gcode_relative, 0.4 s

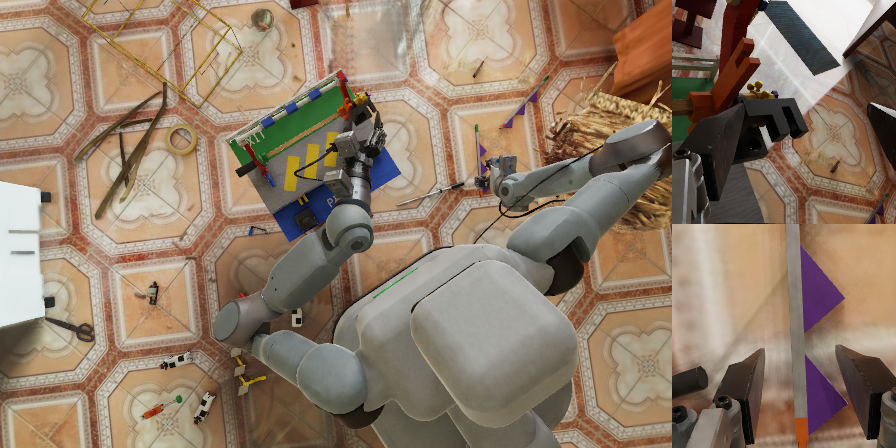R 140 -456 23, 22 -13 -97, -52 -86 0, 43. L 438 -134 507, 68 -61 -42, -39 -77 50, 69. Camera 223 91 1533, 4 -3 -100, -56 -83 0

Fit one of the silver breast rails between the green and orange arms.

T1 G91 G1 X2.5 Y-0.7 Z-9.0 A0.0 B0.0 C0.0 S41.9
T2 G91 G1 X0.0 Y0.0 Z0.0 A0.0 B0.0 C0.0 S70.2
